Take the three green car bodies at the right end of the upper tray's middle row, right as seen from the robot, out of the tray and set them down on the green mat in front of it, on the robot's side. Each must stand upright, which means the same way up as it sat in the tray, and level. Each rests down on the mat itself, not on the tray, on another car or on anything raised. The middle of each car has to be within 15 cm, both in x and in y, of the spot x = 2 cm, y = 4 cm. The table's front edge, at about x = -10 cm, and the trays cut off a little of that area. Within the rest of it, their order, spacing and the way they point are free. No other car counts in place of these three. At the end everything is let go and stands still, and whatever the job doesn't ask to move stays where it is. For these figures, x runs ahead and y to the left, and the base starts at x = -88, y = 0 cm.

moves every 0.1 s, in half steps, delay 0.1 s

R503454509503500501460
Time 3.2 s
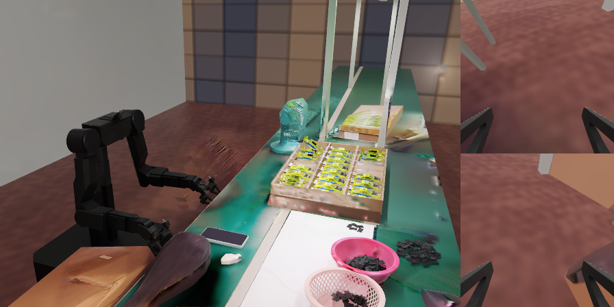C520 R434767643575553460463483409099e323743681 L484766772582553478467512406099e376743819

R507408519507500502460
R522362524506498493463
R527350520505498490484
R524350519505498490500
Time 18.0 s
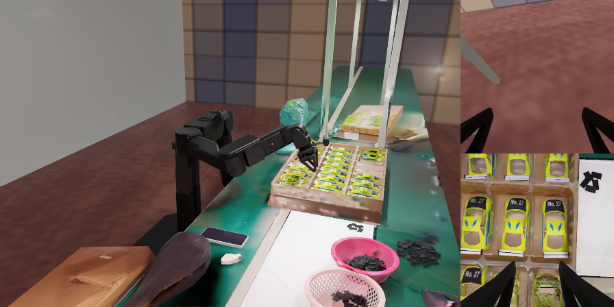C520 R591667644542590486468500405048e500641628 L610766768582553478467512406099e502743816

R526524461506504517500e522460524
R520508456498506511500
R517504472503504508500
R515508482503502508500
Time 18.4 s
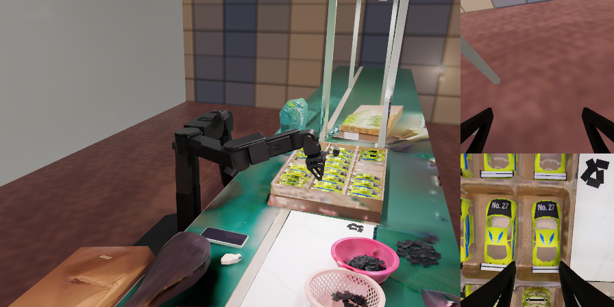C520 R596673637531595490468501405048e504637632 L610766768582553478467512406099e502743816

R512506487502502506500e514470520
R511506490501502504500e511464519
R508494480493500505500
R510492488499500503500
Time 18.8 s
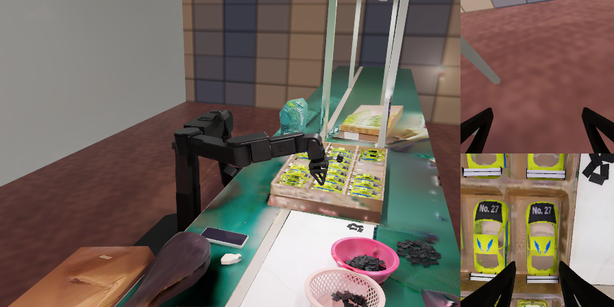C520 R597676635526596492467501405048e507634635 L610766768582553478467512406099e502743816

R511498490501502502500
R509500495501500504500e511476519
R506500498e508476516
R503488490494502500500
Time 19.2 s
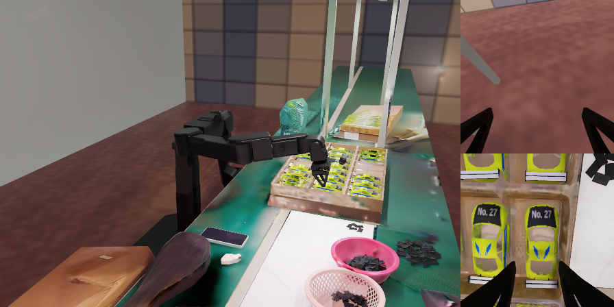C520 R598678634523597495468503405048e508632637 L610766768582553478467512406099e502743816

R506480498
R504482500
R504484500
R505484502
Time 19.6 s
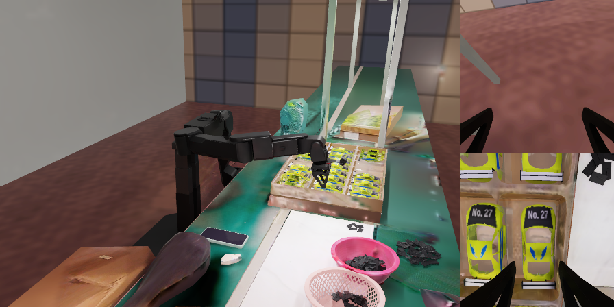C520 R598678633522597494467502406048e509631638 L610766768582553478467512406099e502743816

R505486502
R503494503
hold
hold
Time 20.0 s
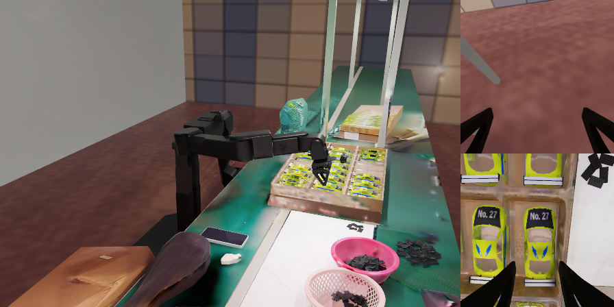C520 R599676633523597493467501405048e509630638 L610766768582553478467512406099e502743816

hold
R501518497
R503530497
R501540497
R499548498
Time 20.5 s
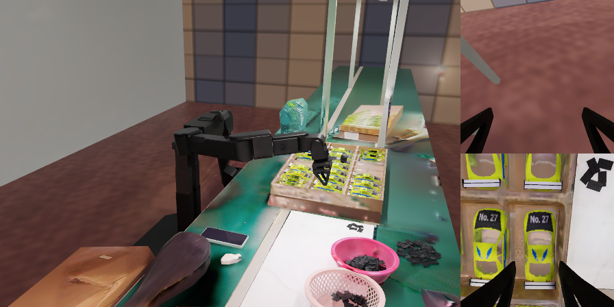C520 R600676633525596493467501405048e509630638 L610766768582553478467512406099e502743816

R497548499e508504505
R499540498e507498508
R496528495498500505500
R503512497
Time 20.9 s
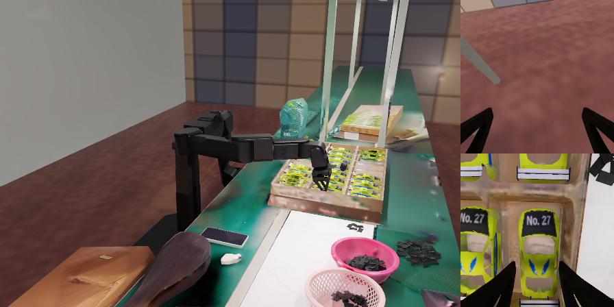C520 R600684633523597493467501406048e510632639 L610766768582553478467512406099e502743816

R502514499
R500518500
R498518501
R498516501e504498505
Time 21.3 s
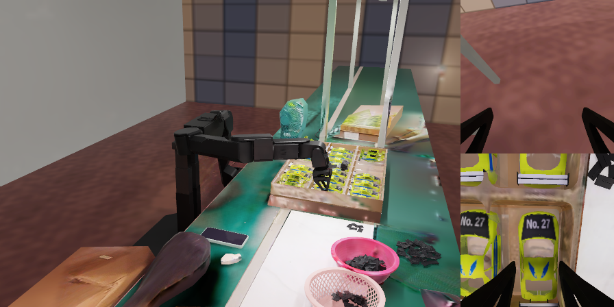C520 R600684632525597493467501406048e511632639 L610766768582553478467512406099e502743816

R498516501e504498505
R496512500
hold
hold
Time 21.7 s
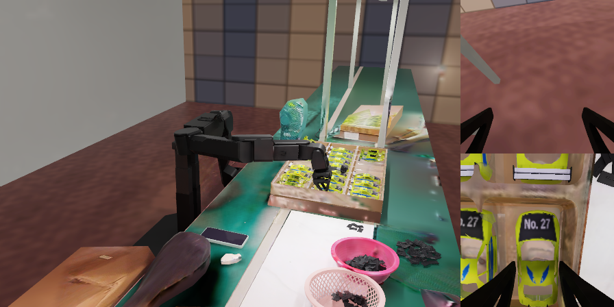C520 R600686632524597492467501406048e511632640 L610766768582553478467512406099e502743816

R501500502500502500460
R500500500500502500460
R501502502500500500464
R501500502500500500465
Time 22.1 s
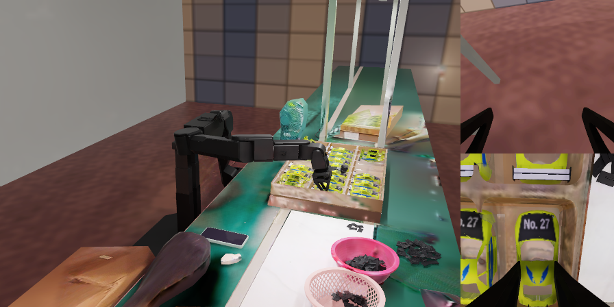C520 R600686632524597492467500406036e511632640 L610766768582553478467512406099e502743816

R501500502500500500465
R503454501
R506406500
R492376503498498494490
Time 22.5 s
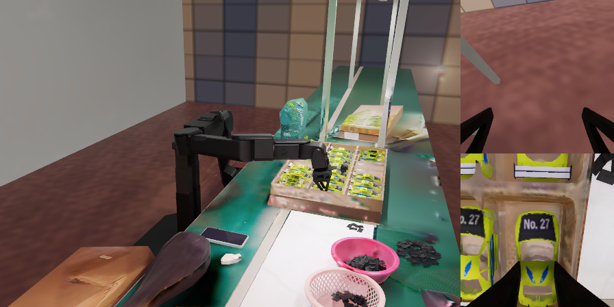C520 R600683632522597492467500405036e511630640 L610766768582553478467512406099e502743816

R471384509500496494490
R443444519501488497490
R425492515502488499490
R415514518503486501490e422482450
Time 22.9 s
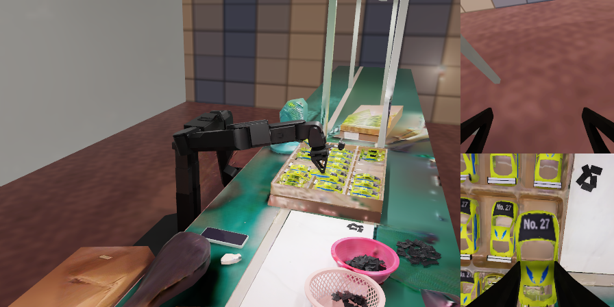C520 R595665636524597492472499404036e505619640 L610766769582553478467512406099e502743816

R441508520501486502490e446476475
R440496516494488502490
R435504520500488500490
R416512520503486501490
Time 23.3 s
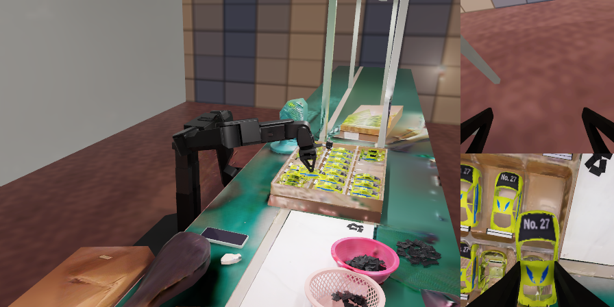C520 R584665641525597494480499402036e494616634 L610766769582553478467512406099e502743816

R438508510500490500490
R440504518500488500490e447482483
R434506522500488500490e441480485
R418504520498486501490
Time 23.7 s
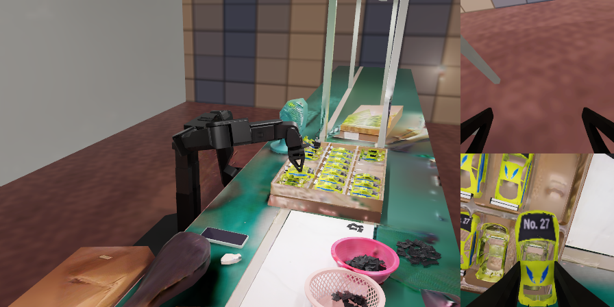C520 R573666646525597497488500401036e485615630 L610766768582553478467512406099e502743816

R438508510500492500490
R439512514503490501490
R431508521503488501490
R419504524502486499490e429498481
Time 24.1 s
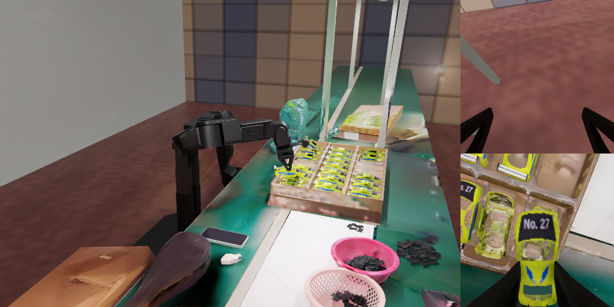C520 R561667649525597498495499400036e475613627 L610766768582553478467512406099e502743816

R442502517501490497490e447494490
R440506516498490501490
R431510521501488502490
R417510524502486499490
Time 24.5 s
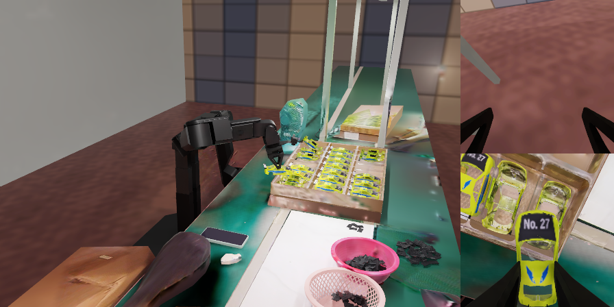C520 R550667654525597500503499400036e466612625 L610766768582553478467512406099e502743816

R440506516502492499490
R441508520502490499490
R434508524502488499490
R421510527502486499490
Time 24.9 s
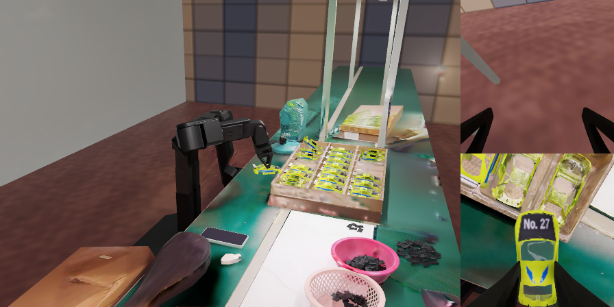C520 R539668658525597502511499401036e458614623 L610766768582553478467512407099e502743816

R441508520502490499490
R451526518502490499490
R451544516502490499490
R440560518502488499490
